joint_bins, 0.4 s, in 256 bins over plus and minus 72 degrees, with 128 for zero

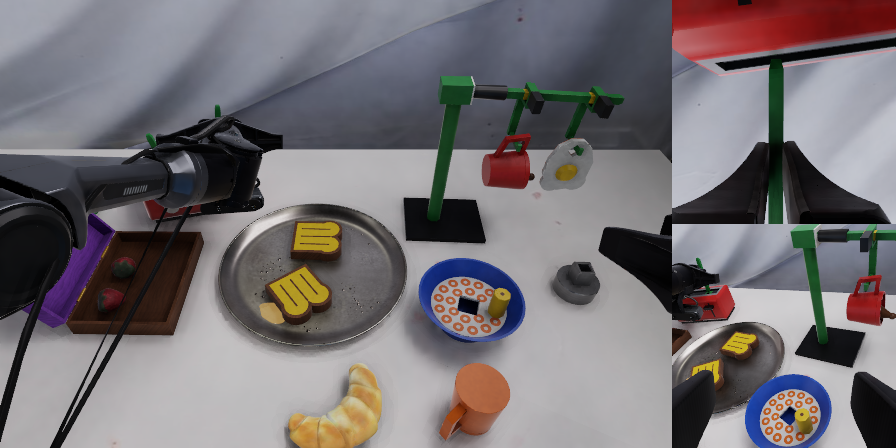R joints -25 54 -24 82 57 -92, 268 -253 242, 82 47 -33, 41 -88 -24, 75. L joints -28 134 -98 -84 -40 -105, 605 169 136, 90 28 -33, -24 96 15, 7. Camera 17 -5 497, 73 0 -68, -1 -100 -1

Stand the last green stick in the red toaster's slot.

128 128 128 128 128 128 195 128 128 128 128 128 129 0
